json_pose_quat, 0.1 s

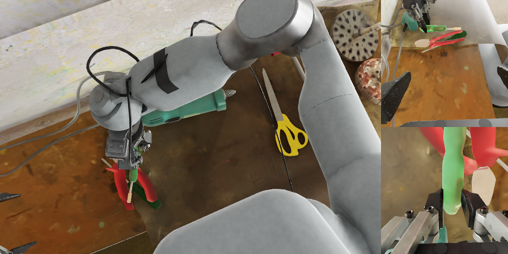R 341 70 51, -9 3 -100, 43 90 -1, 23. L 266 321 191, 0 -78 -63, -100 0 0, 100. Camera 96 29 1292, 19 -8 -98, -39 -92 0
{"right": {"position": [0.341, 0.070, 0.051], "rotation": [0.046, -0.218, -0.975, -0.005], "gripper": 0.023}, "left": {"position": [0.266, 0.321, 0.191], "rotation": [0.305, 0.638, -0.638, 0.305], "gripper": 0.100}}

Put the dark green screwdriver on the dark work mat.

{"right": {"position": [0.344, 0.073, 0.088], "rotation": [0.043, -0.218, -0.975, -0.010], "gripper": 0.000}, "left": {"rotation": [0.306, 0.638, -0.638, 0.304]}}
